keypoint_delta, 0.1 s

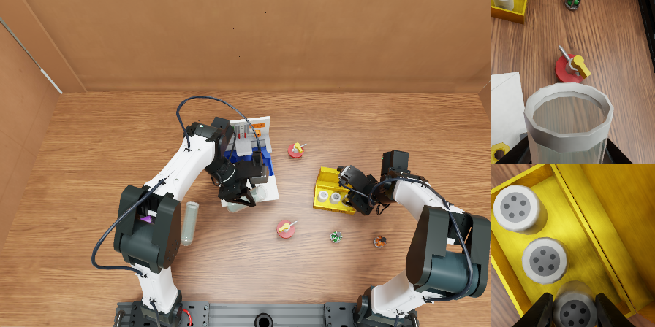R 306 881 340, -32 91 26, 63 0 78, 30. L 11 770 299, 61 73 -30, -12 -29 -95, 39. Camera 923, -1 89 46, 100 1 0

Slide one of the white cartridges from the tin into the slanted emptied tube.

R500500500504500505496500495 L500500500502503509499497490
